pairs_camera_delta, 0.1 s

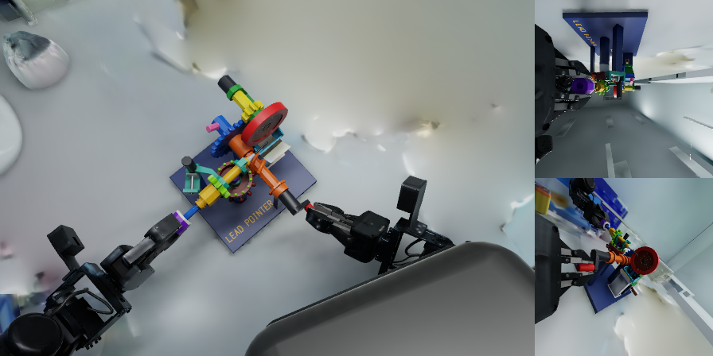R 90 66 793, -83 -35 44, 54 -29 79, 16. L -155 81 728, 72 -67 15, -1 -23 -97, 31. Camera 907, 0 -25 -97

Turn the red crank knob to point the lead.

R: position x=+0 y=+0 z=+0 rotation rx=+0.0 ry=+0.0 rz=-0.1 grip=-16 | L: position x=+5 y=-3 z=+1 rotation rx=-0.1 ry=+0.1 rz=+0.1 grip=-25
